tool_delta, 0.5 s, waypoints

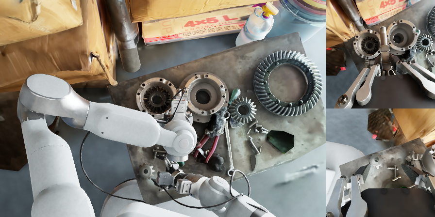R -31 1320 -10, -60 75 28, 16 -23 96, 87. L 51 1208 180, 3 94 35, 100 0 -6, 22. Camera 1399, 0 99 16, 100 0 0

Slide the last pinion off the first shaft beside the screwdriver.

R492553429445506448501 L496499500501499501478
